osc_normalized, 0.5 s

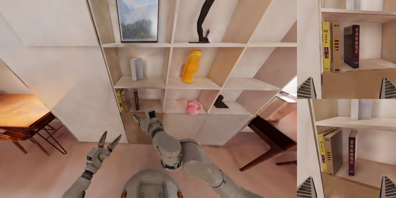R 465 67 298, 88 34 -34, 36 -93 0, 119. L 420 308 108, 98 -21 -3, -21 -98 0, 119. Base. Camera 52 25 717, 81 1 -59, 0 -100 0

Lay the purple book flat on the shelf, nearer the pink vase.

[0.000, 0.000, 0.000, 0.000, 0.000, 0.000, -0.98, 0.000, 0.000, 0.000, 0.000, 0.000, 0.000, -0.98, 0.145, -0.024, -0.009]
